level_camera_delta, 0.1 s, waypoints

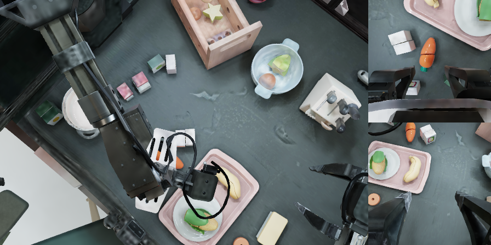R 212 542 -48, -64 70 32, 44 -1 90, 63. L -63 647 -4, 4 99 9, -24 10 -97, 51. Camera 731, -1 99 13, 100 1 0

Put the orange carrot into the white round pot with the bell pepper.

R500500500500500500501 L497511509500500501501
